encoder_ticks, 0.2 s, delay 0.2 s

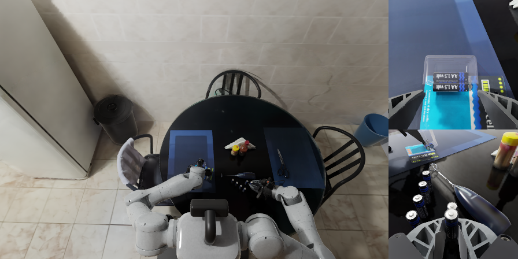R joints -124 -34 102 -100 31 3 46, 344 -291 48, 50 64 -58, 79 -61 0, 13. L joints 52 -62 -21 -104 -94 30 71, 442 16 37, 56 -11 -82, -18 -98 0, 64. Camera -139 45 1331, 56 1 -83, 2 -100 0
638,1660,3210,913,2399,2081,2572,13,2645,1347,1807,861,977,2386,2853,64

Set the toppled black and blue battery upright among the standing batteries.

648,1659,3194,922,2390,2077,2566,7,2645,1347,1807,861,977,2386,2853,63
